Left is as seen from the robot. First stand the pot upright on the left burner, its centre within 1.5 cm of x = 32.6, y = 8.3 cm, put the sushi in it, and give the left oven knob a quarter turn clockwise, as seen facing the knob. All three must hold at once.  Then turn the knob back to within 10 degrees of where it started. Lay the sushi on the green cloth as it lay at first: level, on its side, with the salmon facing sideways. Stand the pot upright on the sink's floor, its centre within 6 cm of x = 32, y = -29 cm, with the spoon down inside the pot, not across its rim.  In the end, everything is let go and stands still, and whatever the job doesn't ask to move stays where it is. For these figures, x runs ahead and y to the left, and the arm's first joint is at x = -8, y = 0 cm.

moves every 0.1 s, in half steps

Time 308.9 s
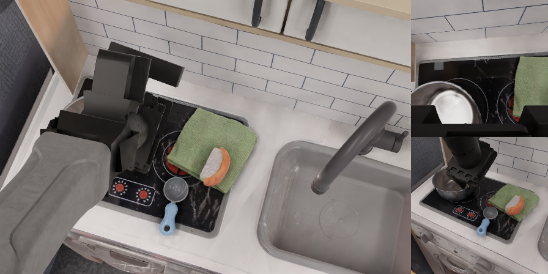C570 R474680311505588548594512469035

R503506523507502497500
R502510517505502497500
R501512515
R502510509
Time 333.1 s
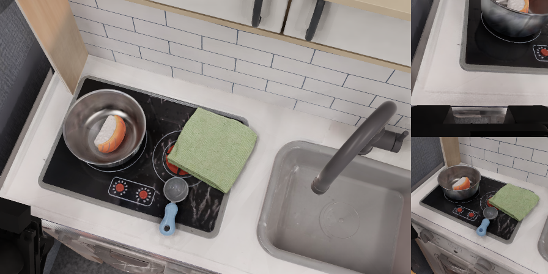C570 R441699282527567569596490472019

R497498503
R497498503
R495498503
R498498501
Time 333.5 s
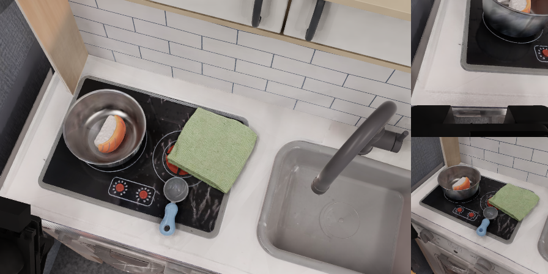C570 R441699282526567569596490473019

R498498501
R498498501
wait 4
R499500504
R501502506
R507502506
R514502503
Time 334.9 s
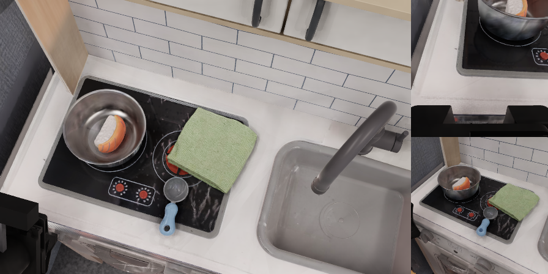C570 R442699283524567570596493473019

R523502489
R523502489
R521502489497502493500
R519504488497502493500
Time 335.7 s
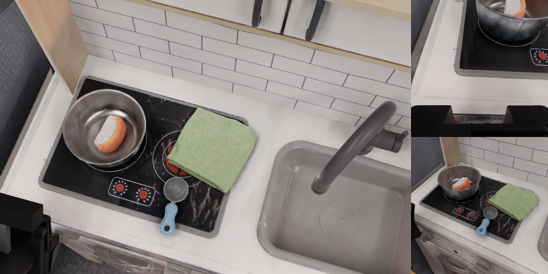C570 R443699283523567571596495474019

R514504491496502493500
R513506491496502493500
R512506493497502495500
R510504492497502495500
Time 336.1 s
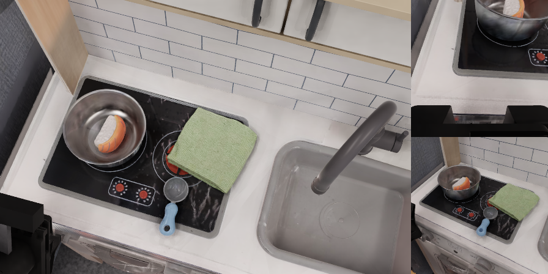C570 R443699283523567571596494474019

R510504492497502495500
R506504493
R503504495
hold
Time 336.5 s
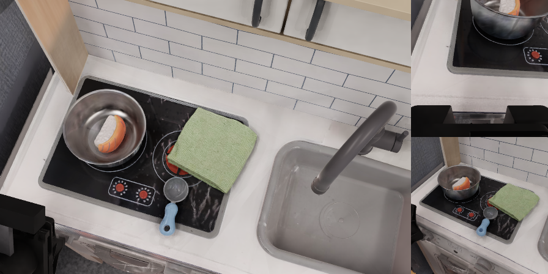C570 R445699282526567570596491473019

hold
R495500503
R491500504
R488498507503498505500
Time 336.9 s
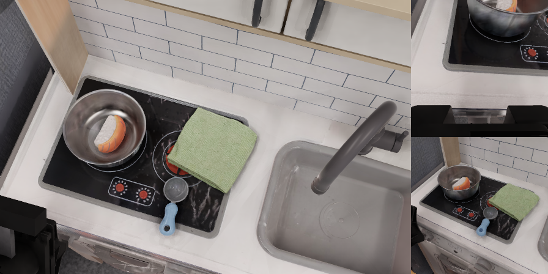C570 R446699281527567569596489473019

R488498507503498505500
R489500510503500505500
R493502511
R493504511503500505500
R493502513504498507500
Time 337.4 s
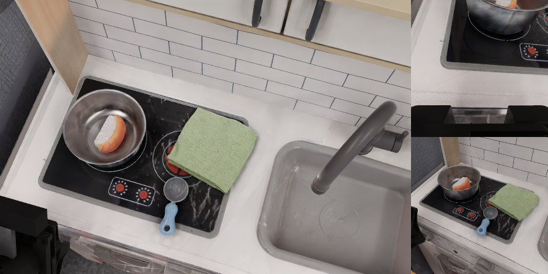C570 R447700280529568568595488472019

R490502514504498507500
R489502514504498507500
R486500515504496507500
R484496515506496508500
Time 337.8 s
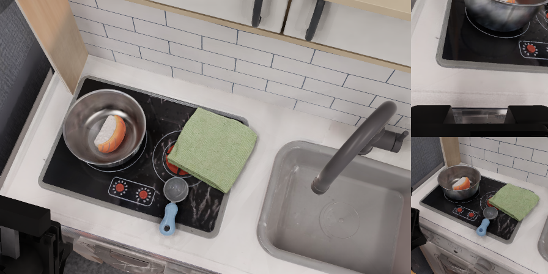C570 R447701280529568567595487472019

R484494515506496508500
R484494515506496510500
R484494515506496510500
R484494515506498508500
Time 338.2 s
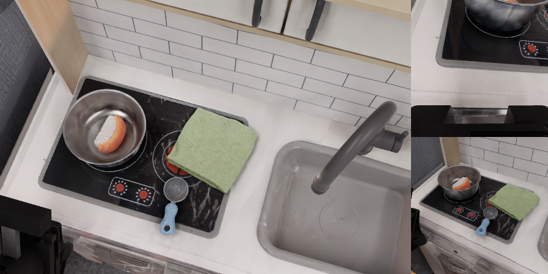C570 R448701280529568567595487472019

R484494515506498508500
R484494515506498508500
R488494516507498506500
R486492515507498506500
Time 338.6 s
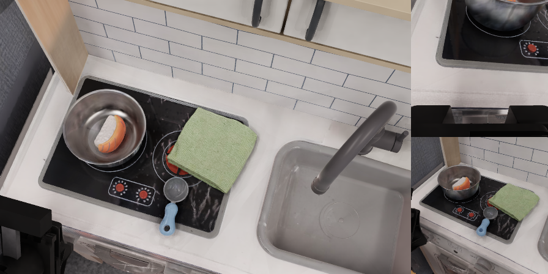C570 R447702280528568567595488473019

R488492516507498506500
R489492514507500506500
R496494509
R501496504
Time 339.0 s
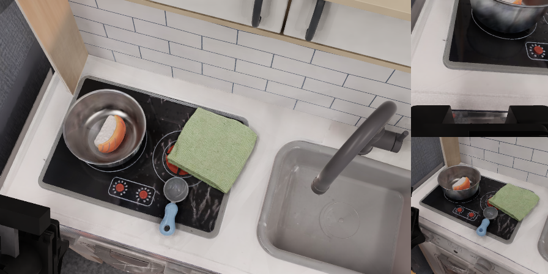C570 R446701281525568569596491474020

R503496505
R501496504
R501496504
R501496504
R503496505
R503496505
R503496505
R503496505
R503496505
R504490501
R505486497
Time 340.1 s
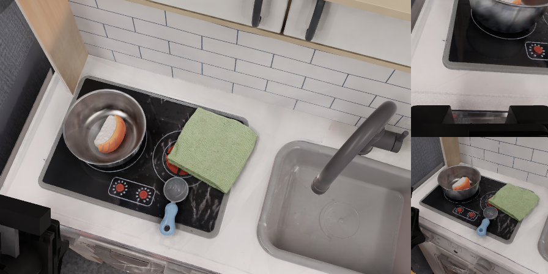C570 R445701281525568569596492474020

R510480494
R518480486
R528490478494502492505
R534500471490502491505
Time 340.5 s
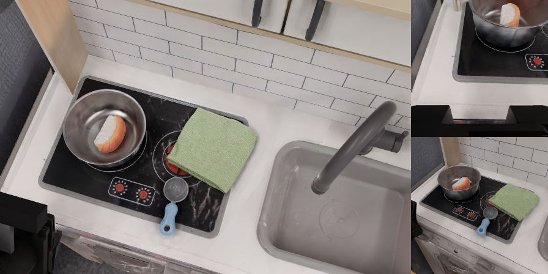C570 R444697284521565573596498473022

R541512467486502489522
R543514467487502487519
R540516468487500487519
R533518473489498487506
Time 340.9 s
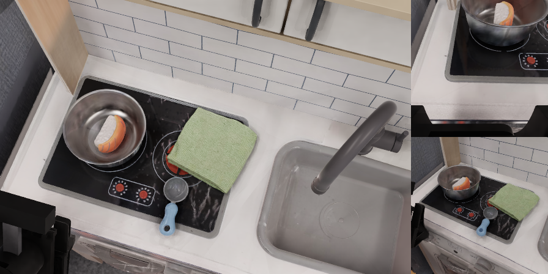C570 R446697283522565573596498473048

R533518473489500487506
R527516473489500487500
R527516473489502487500
R527516473489502487500
R527516473489502487500
R527516473489502487500
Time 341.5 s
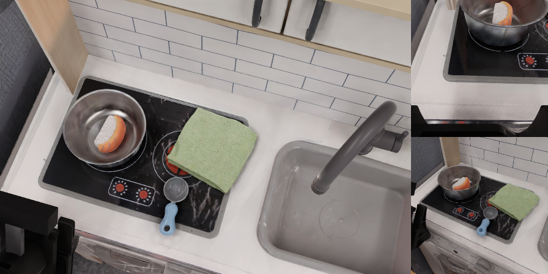C570 R447697283521565573596498474051

R527516473489502487500
R525516473488502489500
R518514476490502491500
R511514480489500493500
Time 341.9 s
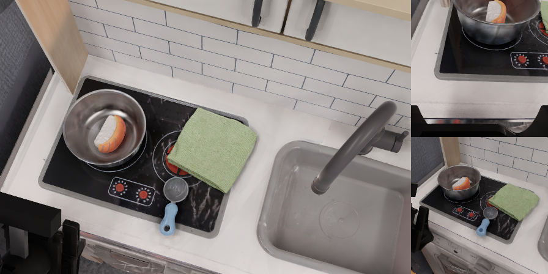C570 R449698282525565572596494472051

R506512483491500496500
R503510486492498498500
R500506492
R497502495
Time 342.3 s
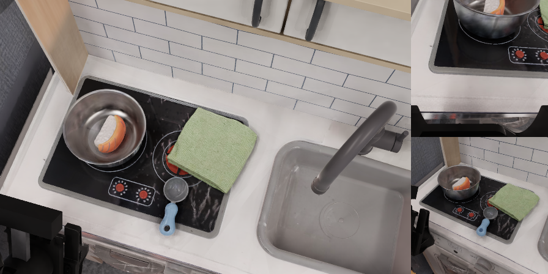C570 R450699280526567569596491473051

hold
hold
R495498503
R495498503
R495498503
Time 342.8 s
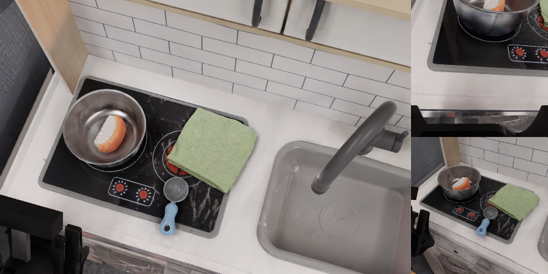C570 R451699279526568569596490473051

R495498503
R495498503
R497496503
R497496503
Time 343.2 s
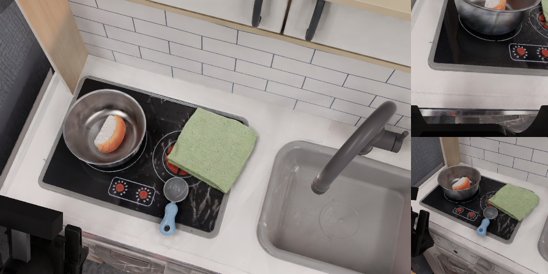C570 R450699279525568569596491474051

R498500508
R500502510
R502506511
R504510511
R502512509
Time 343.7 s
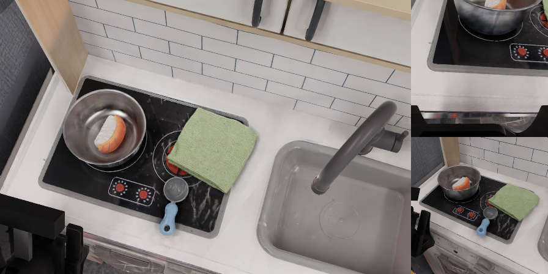C570 R450700280525568569596492473051

R502510509
R500508508
R503510507
R505512505
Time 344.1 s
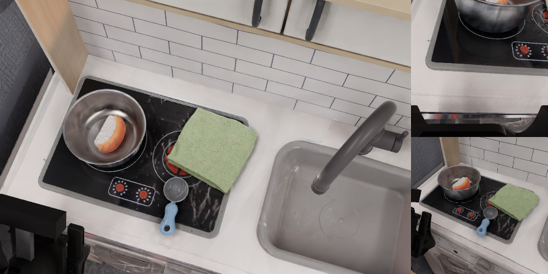C570 R450702280525568569596492474051

R507514504
R512514503
R514514501
R515510499
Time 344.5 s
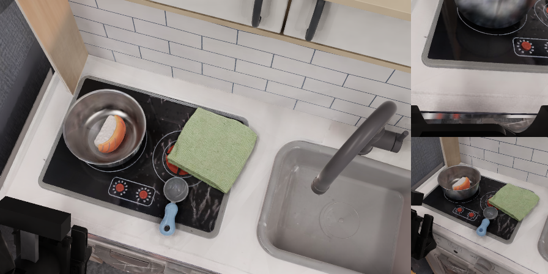C570 R451703280523568570596494474051

R516508500
R516504500501504494500
R516504500499504494500
R515504499499504494500
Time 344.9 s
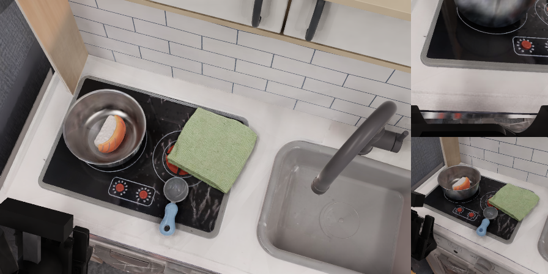C570 R451704280522568570597495475051

R516504500499504494500
R515504499499504494500
R515504499499504494500
R515502499499504494500
R515502499499504494500
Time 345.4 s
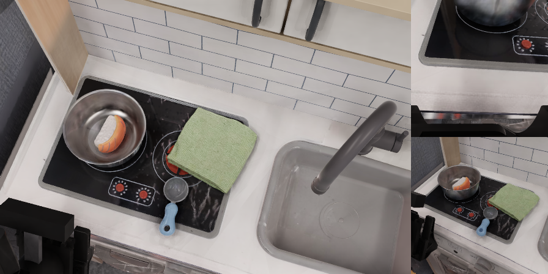C570 R451704280522568570597494475051

R513500499499504494500
R510500500499504496500
R508498500
R508498500
R508498500
R506498499
R506498499
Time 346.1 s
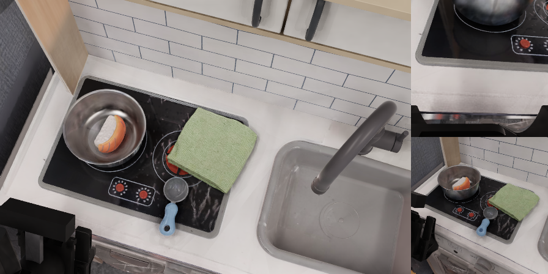C570 R452704280523568569596493474052

R506498499
R506498499
R506498499
R506498499
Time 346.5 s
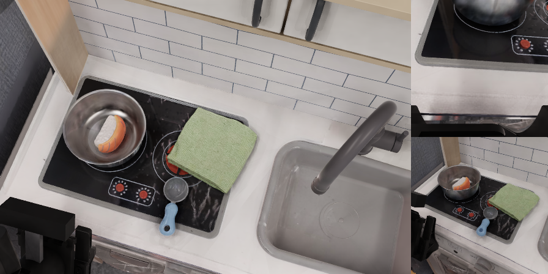C570 R452704280523568569596493474052

R506498499
R504498499
R504498499
R504498499
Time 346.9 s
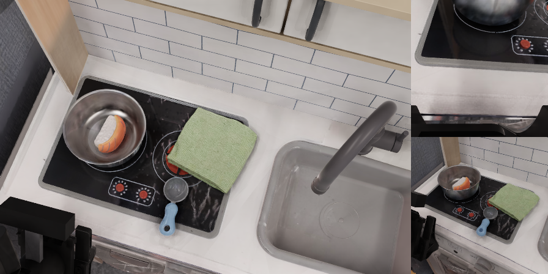C570 R452704280524568569596493474052

R498498500
R492498500
R481500502
R471500501
R463492501
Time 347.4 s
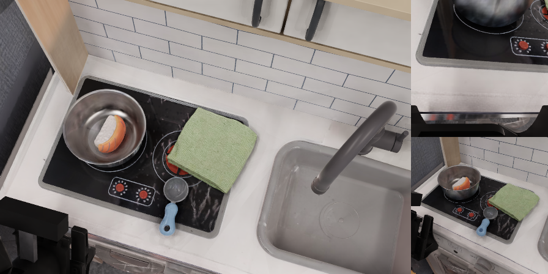C570 R452704280529567569595488472052

R454484501503498507500
R453466499502496511500
R454454493499494512500
R454452487496490516500
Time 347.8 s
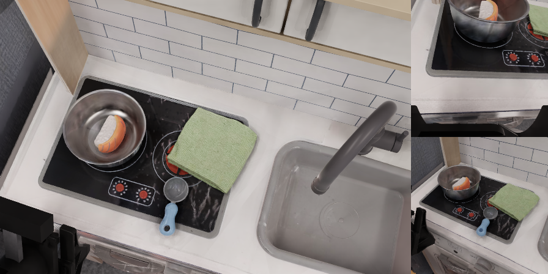C570 R451696281534562570593486467052

R453456481492488517500
R453460474488486516500
R448454477488486518500
R444442483489486520495
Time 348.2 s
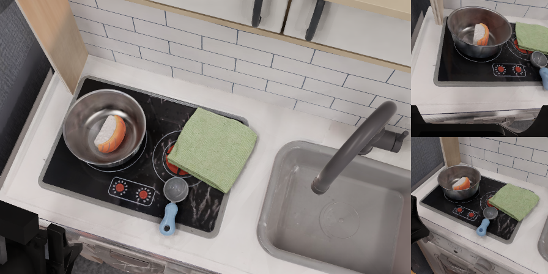C570 R451685279536560571593486466050

R445436481487484520495
R463430499480484522500
R477424517476484525500
R489446538473482528500
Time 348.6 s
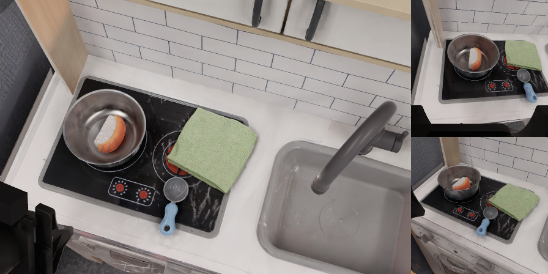C570 R453668283538561569591488461047

R486470548472476532500
R477492552469470534500
R457512535474466531500
R450512548478464534500
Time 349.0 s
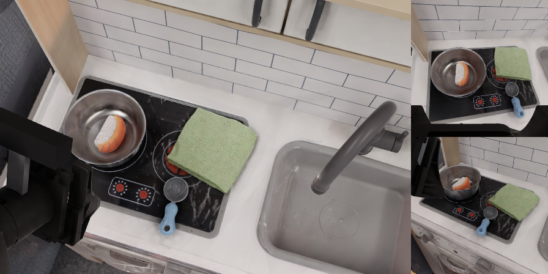C570 R462664290537570561590488459047

R453512561480466534500
R459510577480470534500
R465512588481474535500
R459518585481474535500
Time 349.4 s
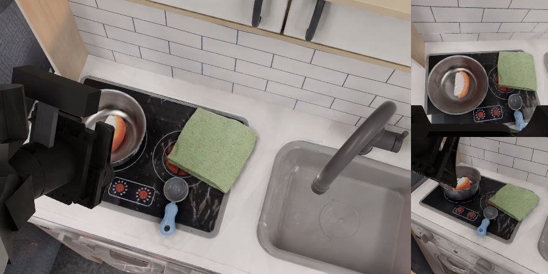C570 R466664300534577554591487461047

R457524578481476535500
R450524556486476534500
R444528544490482535494
R441532539490486533494
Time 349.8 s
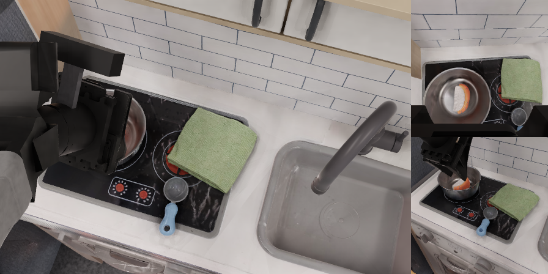C570 R469666307531582547592487462040

R443536542492490533500
R441534541495492532500
R442530538496494532500
R440526537498494533500
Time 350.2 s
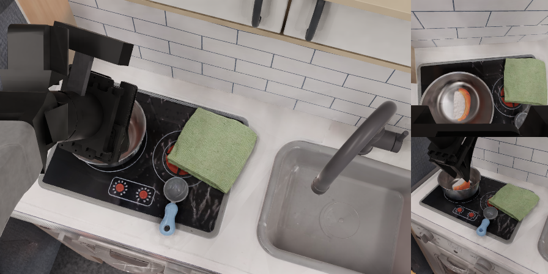C570 R469669310531585542591486461041

R442524536498494533500
R442524536501496531500
R442526536501496531500
R441526531501494531500
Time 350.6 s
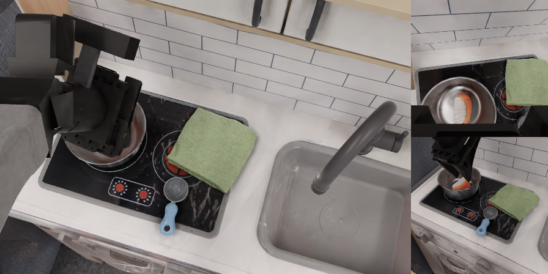C570 R470670313531586539590487458041

R442522527501492529500
R443518525503490530500
R441516525503490530500
R441514525503490530500
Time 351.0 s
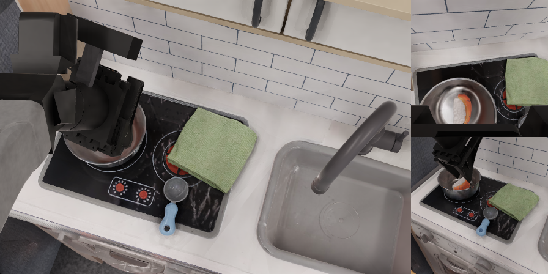C570 R470671313531587538589487457041

R441516525505490530500
R442514521504488528500
R449510517505488524500
R459506515506490520500
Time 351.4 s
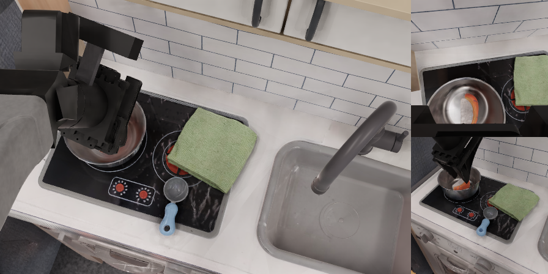C570 R467673314526589538590492457041

R466500514506492516500
R473500510503492513500
R482500506502494509500
R491500502
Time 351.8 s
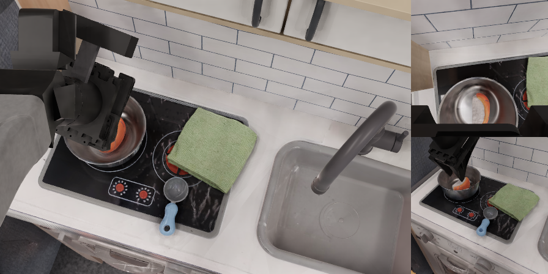C570 R463673316519589541592499460041

hold
hold
hold
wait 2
R507506504499494498500
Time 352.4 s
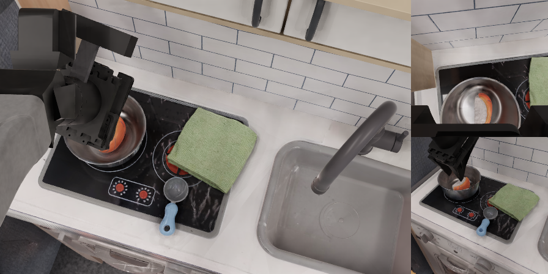C570 R463673316518589541592500460041

R510512509499486498500
R517524516499474498500
R519532523500466500500
R520536521502470500500
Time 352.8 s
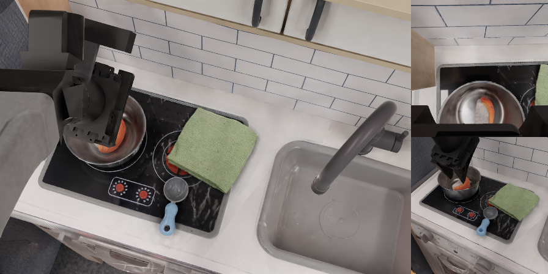C570 R464677318514590542596499471041

R517536516502478499500
R508536510502486499500
R504542501500490500500
R502538492498494500500
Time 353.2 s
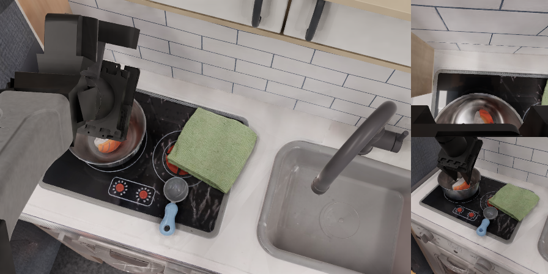C570 R465681321511589545597499477041

R503528488
R504516491
R504510493
R504512491
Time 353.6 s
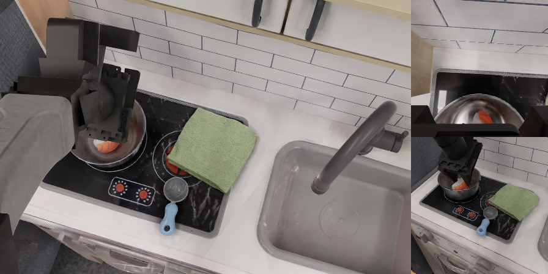C570 R465682321511589545598499478041

R503512488
R503512486496500501481
R503510488496500501481
R504506493498500501491
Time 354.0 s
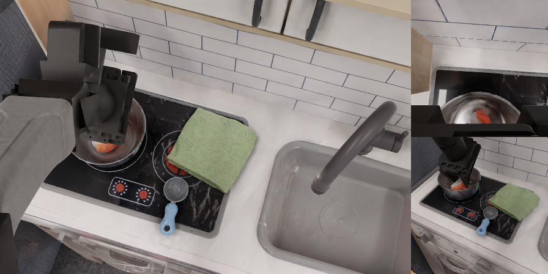C570 R465683320510589545598499479030

R504506493498500500492
R504506493498500500492
R504506493498502500492
R504506493
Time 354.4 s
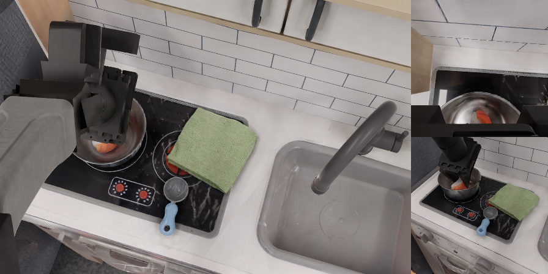C570 R465683320510589545598500479030

R502506492
R500492490
R501480488
R498460483
R497440479
R496414474
R492388480
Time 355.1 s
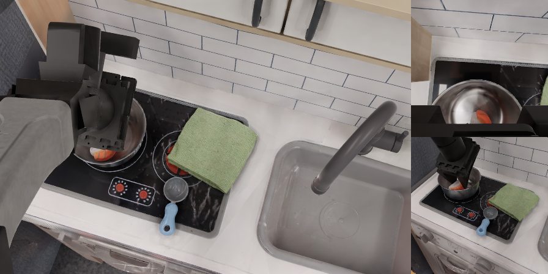C570 R465680316509591540598499479030

R495398495506500499490
R494420507508500500490
R494448507506500499490
R496466501
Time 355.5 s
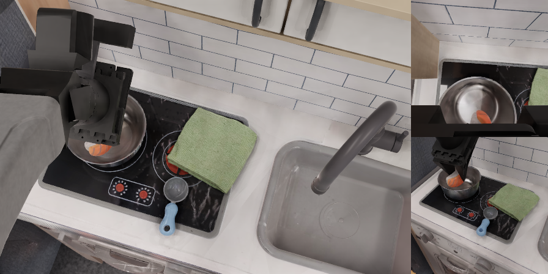C570 R465673315510591541598499479029

R495466505
R496464507506500499490
R495464511508502500490
R499466512510502500490
